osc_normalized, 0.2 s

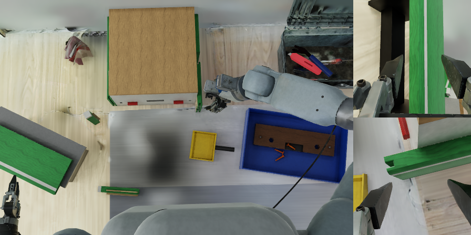R 422 -88 103, 8 42 -90, 98 -20 0, 70. L 151 548 177, 90 9 -42, 43 -21 88, 48. Camera 133 31 1330, 18 -1 -98, -3 -100 0

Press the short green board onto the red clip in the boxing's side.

[0.016, 0.069, -0.080, -0.013, -0.008, -0.006, -0.39, 0.000, 0.000, 0.000, 0.000, 0.000, 0.000, 0.04]
